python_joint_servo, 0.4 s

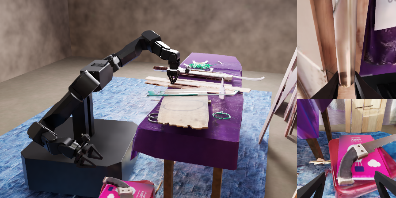R joints -137 165 114 -111 -53 43 33, 260 -502 -143, 93 -7 -37, -8 -100 1, 74. L joints 120 -46 -115 108 117 43 -80, 527 237 33, -1 0 -100, -20 -98 0, 23. Torso joints 340. Base. Camera 742 -1789 661, -17 92 -34, 98 18 0
right.servo_j([-2.393, 2.875, 1.987, -1.934, -0.922, 0.749, 0.584])
right.gripper.move(0.074)
left.servo_j([2.101, -0.804, -2.007, 1.879, 2.042, 0.756, -1.388])
left.gripper.move(0.023)
torso.move(0.340)
base.move(0.000, 0.000, 0.000)

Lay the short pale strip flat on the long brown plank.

right.gripper.move(0.075)
left.servo_j([2.092, -0.804, -2.011, 1.879, 2.042, 0.756, -1.367])
left.gripper.move(0.000)
